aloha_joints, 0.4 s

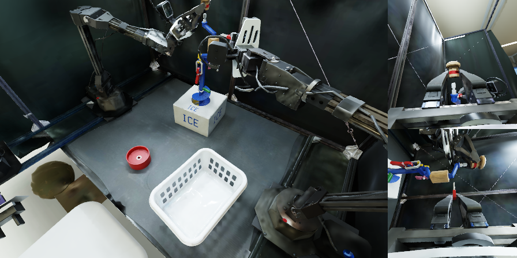R joints -16 -26 26 -84 23 0, 196 -80 427, 61 79 -5, 10 -1 99, 7. L joints 31 2 20 15 -73 -18, 200 31 498, 9 -64 76, -98 -19 -4, 23. Camera -345 -354 654, 54 42 -73, 62 -79 0
[0.549, 0.029, 0.342, 0.262, -1.282, -0.311, 0.38, -0.281, -0.447, 0.447, -1.464, 0.393, 0.003, 0.11]

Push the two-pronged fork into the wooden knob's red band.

[0.549, 0.029, 0.342, 0.262, -1.282, -0.311, 0.00, -0.237, -0.361, 0.323, -1.557, 0.447, -0.004, 0.00]
